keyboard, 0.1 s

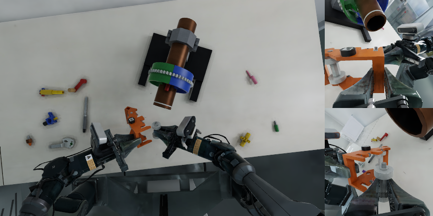R -19 577 -67, -88 38 28, 47 69 55, 14. L -92 538 -89, 84 42 34, 53 -65 -53, 18. Camera 696, -1 100 2, 100 1 0

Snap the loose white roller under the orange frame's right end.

R> x14 L> x18
